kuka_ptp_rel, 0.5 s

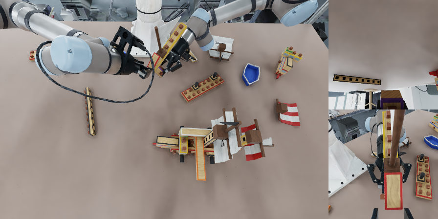R joints 42 -48 84 -61 159 -54, 397 -23 229, -48 51 -71, 72 69 0, 44. L joints -6 -111 -94 -164 -57 155, 342 40 131, 62 -63 -47, 72 70 0, 32. Camera 803 7 704, -42 7 -91, 6 100 5

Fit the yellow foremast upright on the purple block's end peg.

R: PTP_REL {A1 1.46, A2 -16.10, A3 10.58, A4 1.55, A5 -9.55, A6 6.86}
R: GRIP(44.4)
L: PTP_REL {A1 -12.62, A2 -10.68, A3 -0.93, A4 37.79, A5 -28.00, A6 -9.71}
L: GRIP(0.0)
